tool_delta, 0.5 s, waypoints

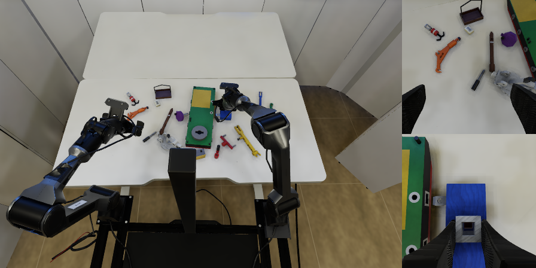R 146 910 676, 4 89 45, 100 0 -9, 26. L -260 754 481, 12 76 64, 97 4 -23, 100. Camera 968, 2 87 50, 100 -2 0

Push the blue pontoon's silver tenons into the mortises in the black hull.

R502494501500502500488 L589581613481525520500
